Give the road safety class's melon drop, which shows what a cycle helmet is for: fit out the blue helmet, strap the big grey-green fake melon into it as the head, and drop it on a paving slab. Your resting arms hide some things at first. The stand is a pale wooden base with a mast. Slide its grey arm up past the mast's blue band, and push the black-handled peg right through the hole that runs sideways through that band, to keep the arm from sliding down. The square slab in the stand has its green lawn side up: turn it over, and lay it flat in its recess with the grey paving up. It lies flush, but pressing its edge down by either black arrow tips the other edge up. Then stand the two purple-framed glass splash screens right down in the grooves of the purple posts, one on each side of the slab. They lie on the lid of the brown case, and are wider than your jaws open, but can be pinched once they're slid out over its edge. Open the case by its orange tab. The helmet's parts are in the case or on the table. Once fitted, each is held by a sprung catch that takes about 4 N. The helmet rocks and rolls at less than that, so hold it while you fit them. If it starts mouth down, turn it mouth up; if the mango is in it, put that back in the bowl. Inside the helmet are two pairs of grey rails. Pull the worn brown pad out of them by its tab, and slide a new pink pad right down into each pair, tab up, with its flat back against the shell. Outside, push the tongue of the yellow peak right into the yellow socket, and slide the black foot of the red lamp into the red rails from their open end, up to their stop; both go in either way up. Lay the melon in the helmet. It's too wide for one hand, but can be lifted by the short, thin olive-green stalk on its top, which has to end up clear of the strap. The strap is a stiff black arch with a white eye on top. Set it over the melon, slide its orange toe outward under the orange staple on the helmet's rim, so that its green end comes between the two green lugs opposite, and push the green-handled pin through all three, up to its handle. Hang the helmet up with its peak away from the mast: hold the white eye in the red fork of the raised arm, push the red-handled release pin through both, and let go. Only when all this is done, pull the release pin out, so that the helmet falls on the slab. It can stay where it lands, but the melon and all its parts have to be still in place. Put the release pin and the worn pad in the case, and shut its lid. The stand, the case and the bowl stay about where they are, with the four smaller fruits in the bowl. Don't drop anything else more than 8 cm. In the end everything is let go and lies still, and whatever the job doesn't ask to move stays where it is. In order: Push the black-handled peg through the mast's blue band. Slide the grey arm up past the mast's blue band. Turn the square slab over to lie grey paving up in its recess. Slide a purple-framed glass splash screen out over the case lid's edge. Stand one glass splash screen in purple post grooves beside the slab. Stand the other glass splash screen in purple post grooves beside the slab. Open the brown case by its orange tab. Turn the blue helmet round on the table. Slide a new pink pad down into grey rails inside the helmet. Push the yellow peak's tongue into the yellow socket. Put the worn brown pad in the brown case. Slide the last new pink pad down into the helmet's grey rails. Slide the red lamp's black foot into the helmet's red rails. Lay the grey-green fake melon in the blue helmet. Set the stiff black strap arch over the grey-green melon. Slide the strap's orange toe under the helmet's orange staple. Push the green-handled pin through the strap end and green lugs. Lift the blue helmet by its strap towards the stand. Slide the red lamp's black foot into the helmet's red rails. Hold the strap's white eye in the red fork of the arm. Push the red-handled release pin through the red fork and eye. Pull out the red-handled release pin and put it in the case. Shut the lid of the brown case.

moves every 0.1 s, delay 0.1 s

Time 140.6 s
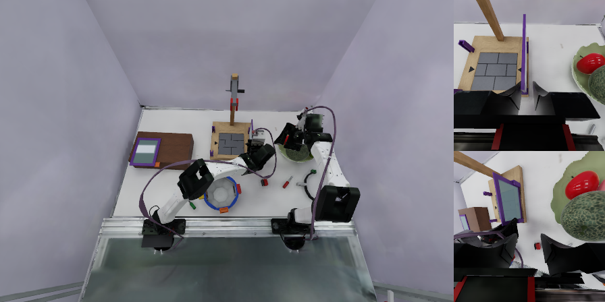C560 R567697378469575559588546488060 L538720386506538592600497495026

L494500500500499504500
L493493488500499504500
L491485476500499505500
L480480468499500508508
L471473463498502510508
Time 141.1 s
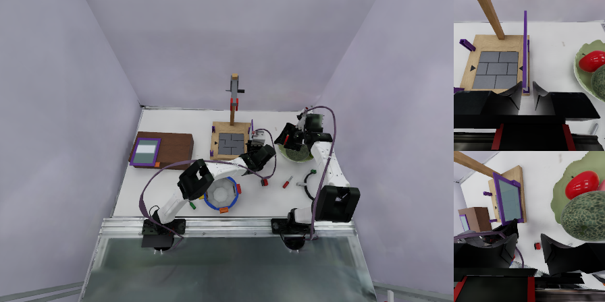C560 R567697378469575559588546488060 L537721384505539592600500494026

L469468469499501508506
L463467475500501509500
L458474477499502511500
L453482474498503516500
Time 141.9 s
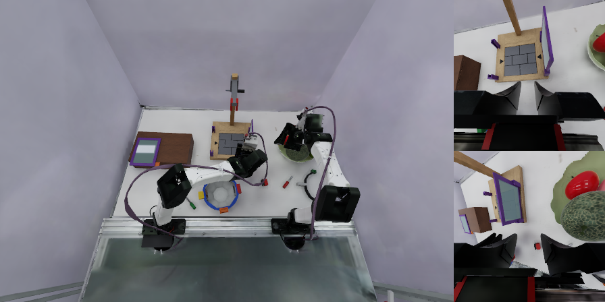C560 R567697378469575559588546488060 L519710371503544590598515489033

L465487478497505514500
L467484478497505513500
L464487477497506515500
L456490473495507518500
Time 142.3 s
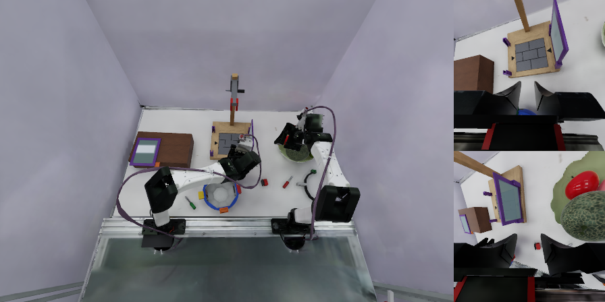C560 R567697378469575559588546488060 L509706366502547588596525485033

L465491477496506515500
L466489478496506514500
L464491476496506515500
L456493472494507518500
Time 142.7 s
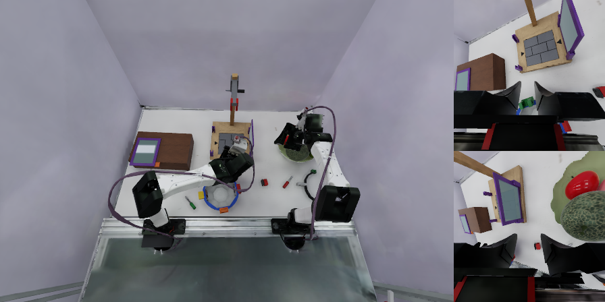C560 R567697378469575559588546488060 L499702360500549587592534481033

L464494477495506515500
L464491477495506515500
L462493476495507516500
L456495472494508519500
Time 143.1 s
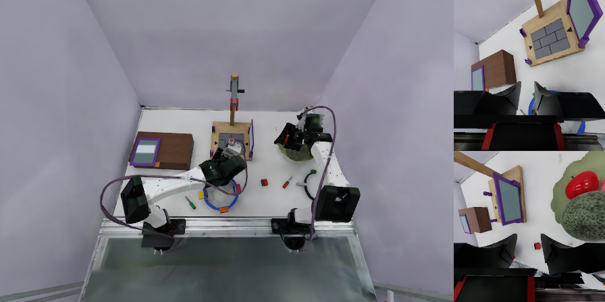C560 R567697378469575559588546488060 L489698355498551586587542477033

L464496477495507516500
L462496479495506516500
L459499480494507518500
L454502478493507520500
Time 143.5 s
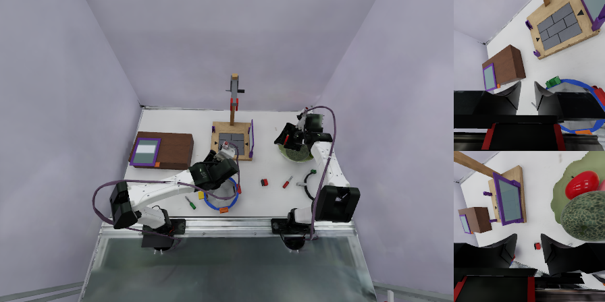C560 R567697378469575559588546488060 L479695350496554584581551471033

L449503481493508521500
L447505485493508521500
L449509488493508521500
L449513493493507522500
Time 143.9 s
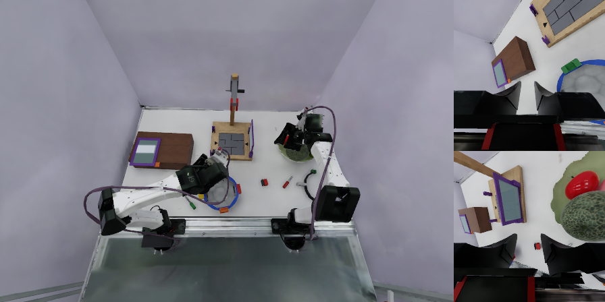C560 R567697378469575559588546488060 L466694345494557582572560464033

L450516498493507521500
L450519501493508521500
L452520503493509520500
L457518506494510518500
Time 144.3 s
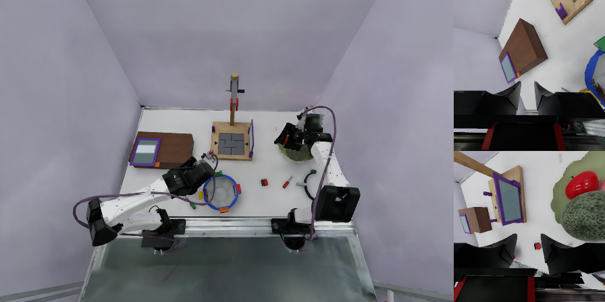C560 R567697378469575559588546488060 L448699344485560579557570457033

L460518508494510518500
L474514508495509514500
L476514509495510513500
L474515510496511513500
